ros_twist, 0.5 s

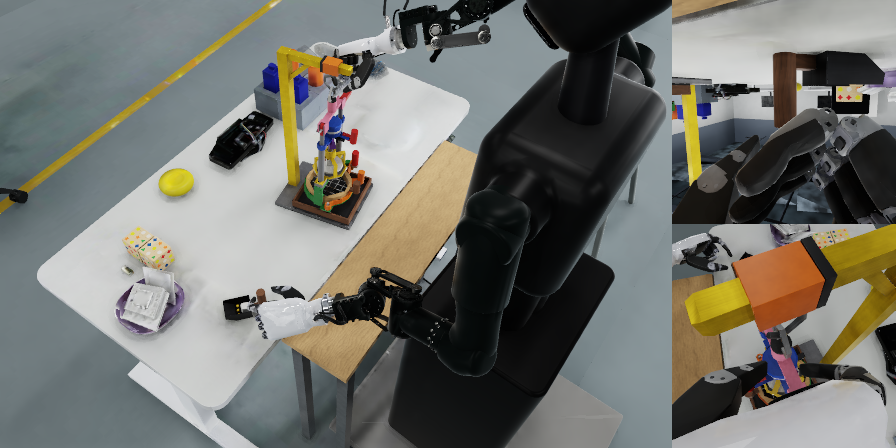R 497 -15 353, 10 68 -72, 99 -14 0, 25, tips -15 121 192, -16 173 200, -26 128 150, -48 134 143, -69 139 137. L 392 373 75, 93 -29 -21, 30 95 1, 38, tips 58 126 193, 60 186 202, 60 135 146, 80 139 136, 101 145 128. Camera -145 775 1143, 40 -48 -78, -77 -64 0

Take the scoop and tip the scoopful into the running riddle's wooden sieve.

right_twist: {linear: {x: 0.000, y: 0.000, z: 0.000}, angular: {x: 0.00, y: 0.00, z: 0.00}}
right_gripper: {position: 0.031}
right_thumb: {thumb_x: 0.000, thumb_y: 0.000, thumb_z: 0.000}
right_index: {index_x: 0.000, index_y: 0.000, index_z: 0.000}
right_middle: {middle_x: 0.000, middle_y: 0.000, middle_z: 0.000}
right_ring: {ring_x: 0.000, ring_y: 0.000, ring_z: 0.000}
right_little: {little_x: 0.000, little_y: 0.000, little_z: 0.000}
left_twist: {linear: {x: 0.014, y: -0.003, z: -0.015}, angular: {x: 0.00, y: 0.00, z: 0.01}}
left_gripper: {position: 0.036}
left_thumb: {thumb_x: 0.000, thumb_y: 0.000, thumb_z: 0.000}
left_index: {index_x: 0.000, index_y: 0.000, index_z: 0.000}
left_middle: {middle_x: 0.000, middle_y: 0.000, middle_z: 0.000}
left_ring: {ring_x: 0.000, ring_y: 0.000, ring_z: 0.000}
left_little: {little_x: 0.000, little_y: 0.000, little_z: 0.000}
